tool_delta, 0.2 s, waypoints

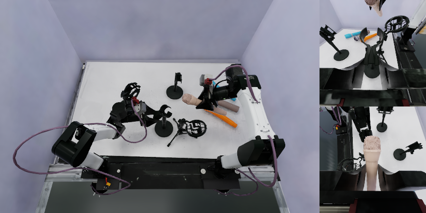R 181 684 414, -85 52 10, 14 4 99, 34. L -9 789 398, 99 -1 14, 14 -1 -99, 39. Camera 966, 0 87 50, 100 0 0

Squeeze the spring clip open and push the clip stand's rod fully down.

R467500484494493495466 L472508494500492490461
